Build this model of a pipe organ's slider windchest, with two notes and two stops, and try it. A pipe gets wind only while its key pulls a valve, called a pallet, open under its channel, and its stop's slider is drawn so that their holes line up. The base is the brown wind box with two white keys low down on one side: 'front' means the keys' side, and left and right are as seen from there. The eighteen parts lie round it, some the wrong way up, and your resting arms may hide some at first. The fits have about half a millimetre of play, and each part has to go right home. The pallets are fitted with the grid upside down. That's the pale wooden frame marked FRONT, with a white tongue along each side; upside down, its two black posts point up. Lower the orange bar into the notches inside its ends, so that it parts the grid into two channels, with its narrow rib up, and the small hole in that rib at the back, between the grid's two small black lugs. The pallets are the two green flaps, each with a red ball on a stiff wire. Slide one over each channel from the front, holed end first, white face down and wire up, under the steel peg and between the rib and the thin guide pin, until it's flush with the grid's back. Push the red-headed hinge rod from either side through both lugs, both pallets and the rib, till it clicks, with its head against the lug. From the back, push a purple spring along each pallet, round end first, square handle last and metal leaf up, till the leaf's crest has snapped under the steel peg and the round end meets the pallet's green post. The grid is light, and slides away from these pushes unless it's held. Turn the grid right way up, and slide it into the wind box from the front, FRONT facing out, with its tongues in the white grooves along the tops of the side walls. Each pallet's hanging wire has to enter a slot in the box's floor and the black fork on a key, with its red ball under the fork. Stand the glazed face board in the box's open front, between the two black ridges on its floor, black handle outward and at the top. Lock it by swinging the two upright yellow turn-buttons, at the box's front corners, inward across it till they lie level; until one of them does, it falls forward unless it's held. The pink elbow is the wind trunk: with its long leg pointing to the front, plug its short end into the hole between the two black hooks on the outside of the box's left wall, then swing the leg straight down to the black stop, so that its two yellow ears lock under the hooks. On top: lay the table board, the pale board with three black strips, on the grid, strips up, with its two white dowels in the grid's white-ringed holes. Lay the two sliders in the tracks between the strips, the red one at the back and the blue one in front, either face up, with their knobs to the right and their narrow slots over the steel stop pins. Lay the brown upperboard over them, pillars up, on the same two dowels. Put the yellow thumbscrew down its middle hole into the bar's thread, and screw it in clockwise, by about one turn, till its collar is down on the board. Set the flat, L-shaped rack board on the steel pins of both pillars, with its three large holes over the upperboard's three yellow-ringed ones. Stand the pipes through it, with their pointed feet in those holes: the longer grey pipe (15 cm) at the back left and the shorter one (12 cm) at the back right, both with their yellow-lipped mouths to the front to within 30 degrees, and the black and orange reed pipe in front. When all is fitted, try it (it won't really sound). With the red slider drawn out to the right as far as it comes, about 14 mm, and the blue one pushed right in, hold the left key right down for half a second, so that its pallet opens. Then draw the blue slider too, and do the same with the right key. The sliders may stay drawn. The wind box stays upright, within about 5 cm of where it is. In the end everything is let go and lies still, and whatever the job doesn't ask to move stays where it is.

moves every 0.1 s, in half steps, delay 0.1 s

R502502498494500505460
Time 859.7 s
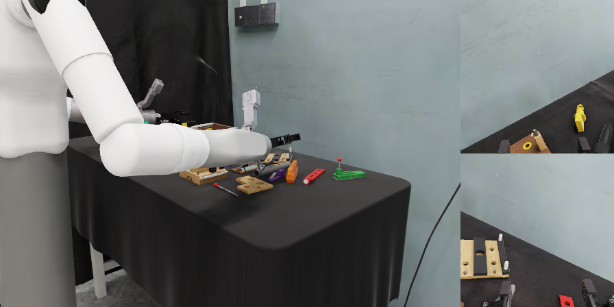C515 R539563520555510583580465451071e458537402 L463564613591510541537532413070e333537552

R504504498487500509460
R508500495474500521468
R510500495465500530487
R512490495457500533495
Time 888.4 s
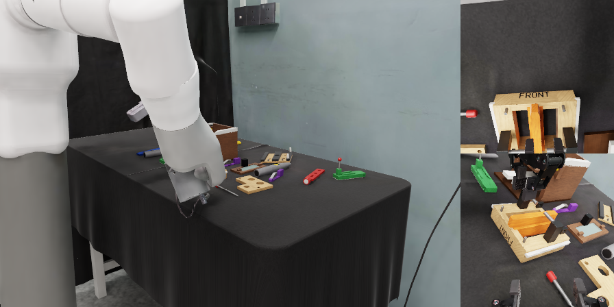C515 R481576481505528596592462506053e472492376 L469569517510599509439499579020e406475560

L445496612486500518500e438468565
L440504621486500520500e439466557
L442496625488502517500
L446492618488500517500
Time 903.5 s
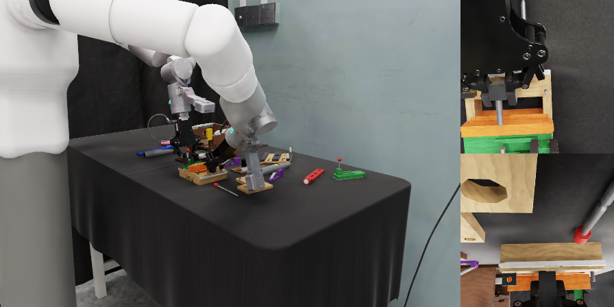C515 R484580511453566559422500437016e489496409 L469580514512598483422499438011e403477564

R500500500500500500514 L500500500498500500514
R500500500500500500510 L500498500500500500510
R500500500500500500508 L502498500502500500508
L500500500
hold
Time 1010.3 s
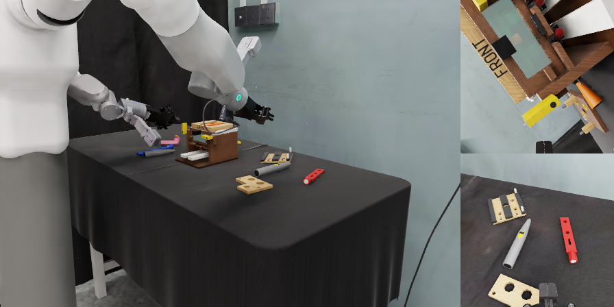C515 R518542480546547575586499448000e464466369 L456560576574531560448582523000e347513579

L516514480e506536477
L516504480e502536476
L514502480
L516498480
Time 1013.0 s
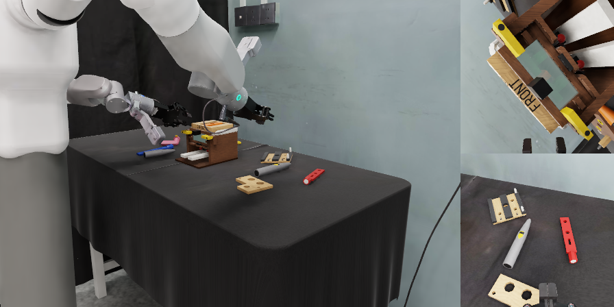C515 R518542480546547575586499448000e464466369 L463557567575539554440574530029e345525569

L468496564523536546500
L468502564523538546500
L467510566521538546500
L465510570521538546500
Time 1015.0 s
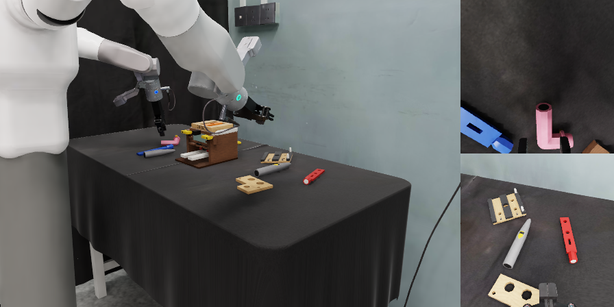C515 R518542480546547575586499448000e464466369 L435576609509593534498466594034e356487587

L504494502
L504496502
hold
hold
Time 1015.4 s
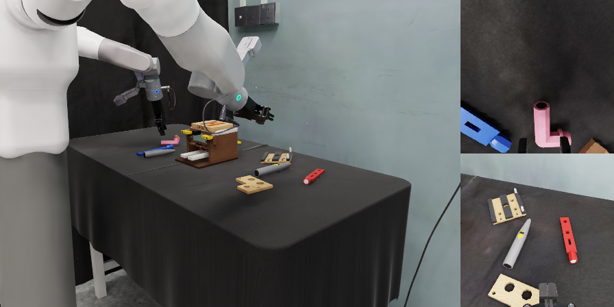C515 R518542480546547575586499448000e464466369 L436576609510593535498465594034e356487587

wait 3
L504514504
L507528509
L503538512
L501536512e526486499
L501530508e526478499
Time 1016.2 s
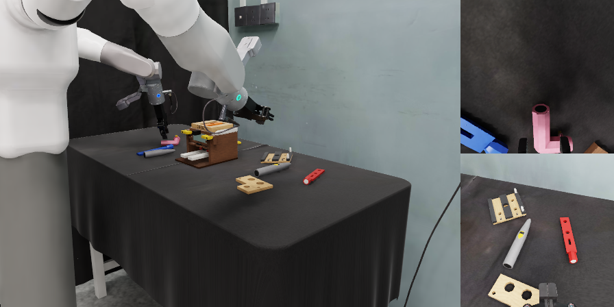C515 R518542480546547575586499448000e464466369 L437582610510594534498466594034e359487587

L501518514
L501516510
L501514508
L500510502
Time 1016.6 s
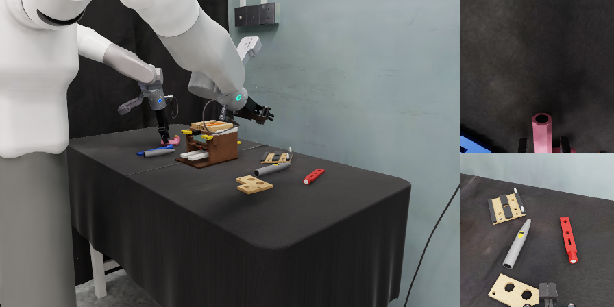C515 R518542480546547575586499448000e464466369 L438585613510593535498465594034e362485587

L500512502e514484499
L500514504e518482498
L499506510
L499506506
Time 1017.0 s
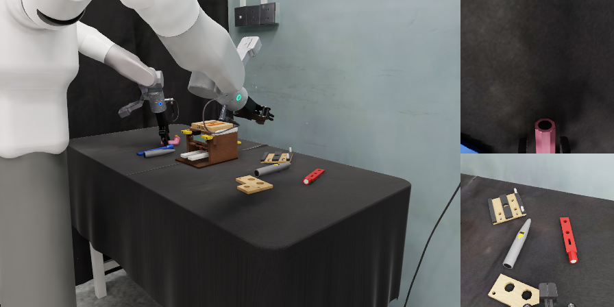C515 R518542480546547575586499448000e464466369 L438587613510593535498465594034e364484586

L500506502
L500504500500500500466
L500504500498500500466e506492499
L498502500498500500478e506492499
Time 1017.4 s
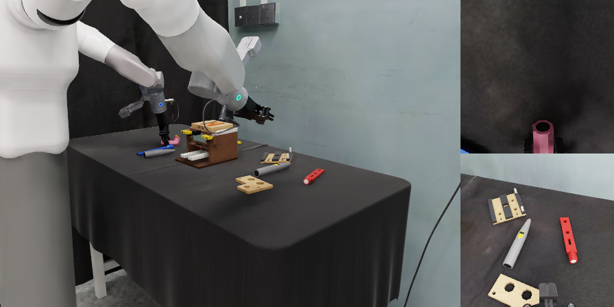C515 R518542480546547575586499448000e464466369 L438588613510593535498465594021e365484586

L498502500500500500481
L498502500500500502481
L498502500500500500481
hold
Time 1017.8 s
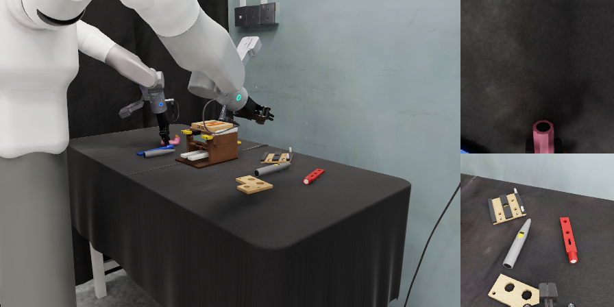C515 R518542480546547575586499448000e464466369 L438588614510593535498465594019e365483586

hold
hold
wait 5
R493502509503496506534 L500478498
R486504518505494510534 L502456498
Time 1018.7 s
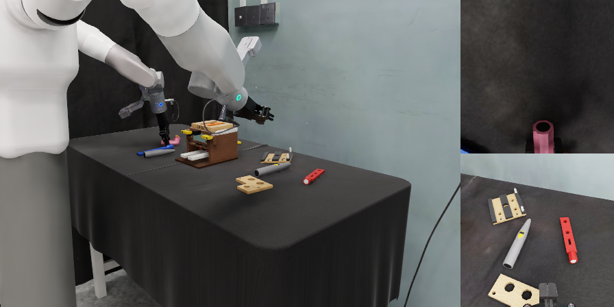C515 R517542481544547576586501449008e465467370 L437587613510594534499466594020e365481587

R477504531510492519526 L513420489502514500490
R466506542515486529508 L519398474504524500490
R459506552522482538500 L530390445504534498490e490414499
R456508559525478544500 L536392422504542500490e501406492
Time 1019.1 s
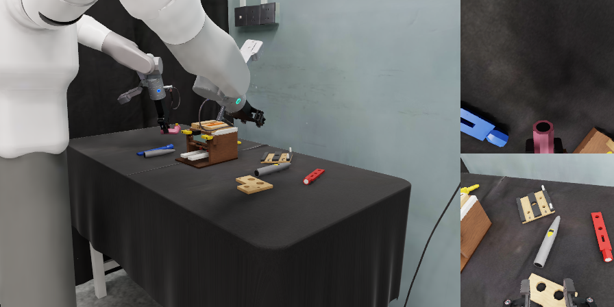C515 R511544487530547583588520457034e466471370 L440573608513593533510465593020e362474587

R454510561527476547500 L542400405506546501490
R454510563527476549500 L547412395506548501490
R452512561527476549500 L548434382504552502490
R452510561527476549500 L550446378506554501490e545430467
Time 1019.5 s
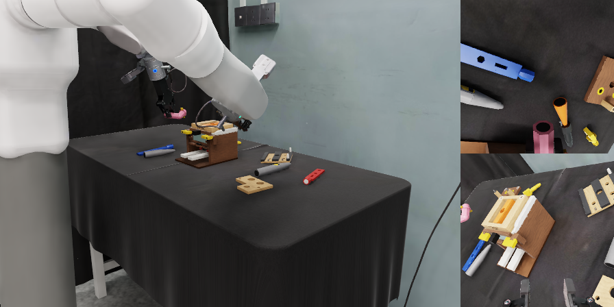C515 R500546499498535593580556480034e471486374 L448555588522593529540464584020e365459584

R452512559527476549500 L551464372506556501490e558436460
R452512559527476551500 L551474374508558501490
R454512559525478548500 L546492377506556503490
R458510559522480542500 L544502381506556503490
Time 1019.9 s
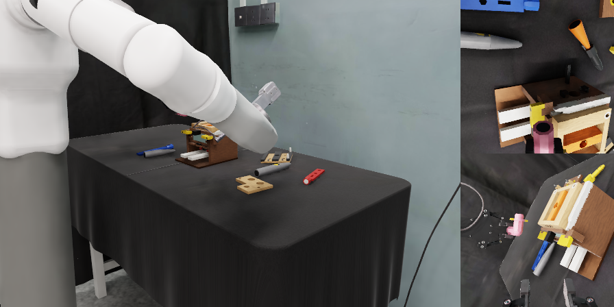C515 R487549512469508595552585510034e474508386 L459549558532592520573462557020e377448576

R465506554515486533500 L538506400504546502490
R473504551512490523500 L532506416504536502490
R480498542510492515500 L524502439504524502490
R483498534505494510500 L519498454502518500490
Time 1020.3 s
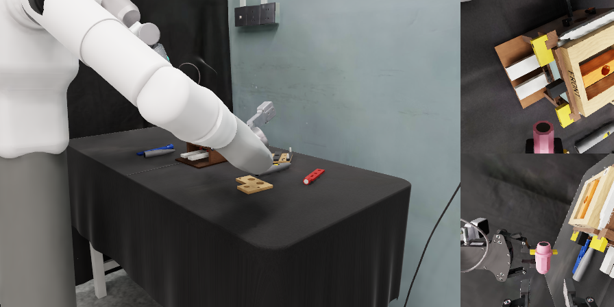C515 R481549522461492592533592522034e475519397 L465551541535593514586462534020e386445570

R492498519 L512496477500508500490
R497498508 L505498493
L504498502
hold
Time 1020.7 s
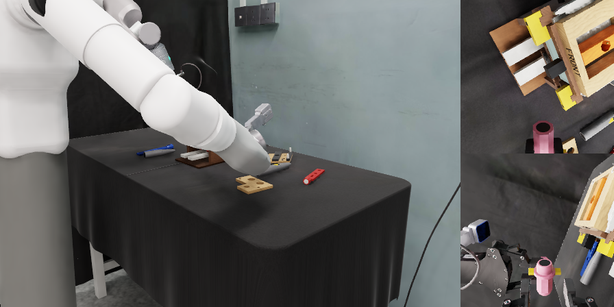C515 R480549524460491591532592523034e475521400 L466551538536593512587462531020e389445568

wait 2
R493498515
R489496527498498500500
R485494534
R487494533
